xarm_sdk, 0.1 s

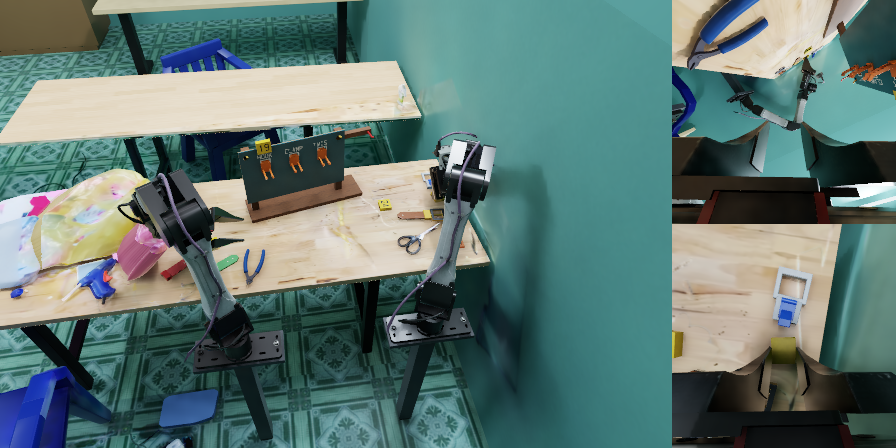R 463 -402 19, 70 11 -71, 15 -99 -1, 37. L 262 215 150, 23 -84 -49, 85 -7 52, 49. Camera -539 74 974, 69 -10 -72, -14 -99 0
right.set_servo_cartesian([462.7, -401.7, 18.7, -179.5, -45.0, 8.5])
right.set_gripper_position(357)
left.set_servo_cartesian([262.1, 215.4, 150.2, 133.6, 44.4, 48.9])
left.set_gripper_position(483)

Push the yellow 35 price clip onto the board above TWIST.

right.set_servo_cartesian([460.7, -400.4, 56.4, -179.3, -45.2, 8.3])
right.set_gripper_position(238)
left.set_servo_cartesian([278.9, 177.2, 172.0, 133.8, 36.4, 46.4])
left.set_gripper_position(481)
